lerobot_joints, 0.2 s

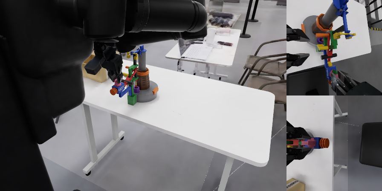R joints -83 -23 109 -127 37 16 81, 293 26 195, 29 2 -96, -9 100 0, 23. L joints 88 117 67 -115 43 21 -34, 396 134 208, 6 -59 -80, -100 2 -9, 32. Camera -345 -555 631, 70 48 -52, 56 -83 -1
{"right_j1.pos": -82.6, "right_j2.pos": -23.4, "right_j3.pos": 109.4, "right_j4.pos": -126.9, "right_j5.pos": 36.7, "right_j6.pos": 15.8, "right_j7.pos": 80.7, "right_grip.pos": 21, "left_j1.pos": 88.0, "left_j2.pos": 117.3, "left_j3.pos": 66.8, "left_j4.pos": -115.4, "left_j5.pos": 43.3, "left_j6.pos": 21.2, "left_j7.pos": -33.5, "left_grip.pos": 30}

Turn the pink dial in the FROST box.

{"right_j1.pos": -82.2, "right_j2.pos": -23.4, "right_j3.pos": 109.9, "right_j4.pos": -126.1, "right_j5.pos": 37.0, "right_j6.pos": 15.5, "right_j7.pos": 80.0, "right_grip.pos": 20, "left_j1.pos": 88.0, "left_j2.pos": 117.3, "left_j3.pos": 66.8, "left_j4.pos": -115.4, "left_j5.pos": 43.3, "left_j6.pos": 21.2, "left_j7.pos": -33.5, "left_grip.pos": 30}
